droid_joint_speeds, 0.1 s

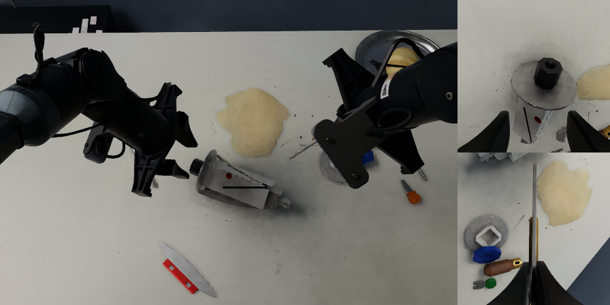R joints 33 92 -75 1 53 -105, 356 -136 207, 42 16 -89, 70 58 43, 3. L joints -10 110 -79 -31 57 -76, 357 87 111, 4 -44 -90, 96 -23 16, 46. Camera 66 22 640, 49 -1 -87, -1 -100 0

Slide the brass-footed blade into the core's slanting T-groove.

[0.01, 0.01, -0.01, -0.04, 0.01, 0.04, 1.00, -0.02, 0.15, -0.14, 0.19, 0.03, 0.08, 0.54]
